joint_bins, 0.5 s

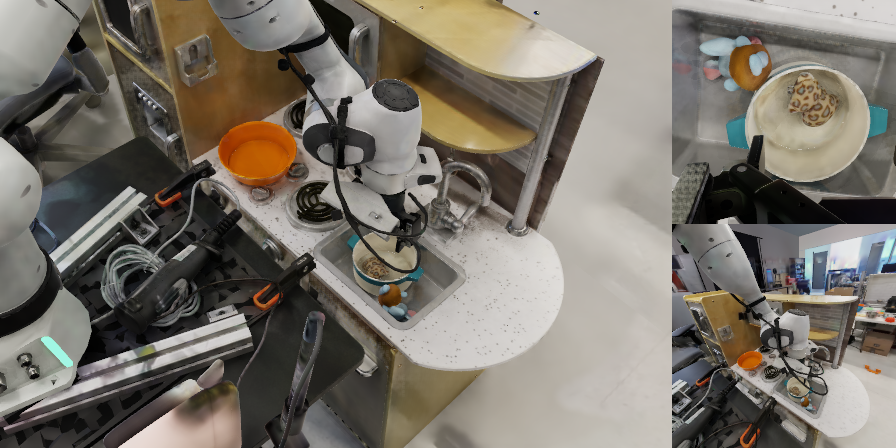R joints 19 61 -21 -104 53 155 -56, 570 -56 135, -1 4 -100, -22 97 4, 88. Camera 7 -624 1136, 40 49 -77, 78 -63 0

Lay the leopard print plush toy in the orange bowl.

109 139 149 140 102 145 52 254
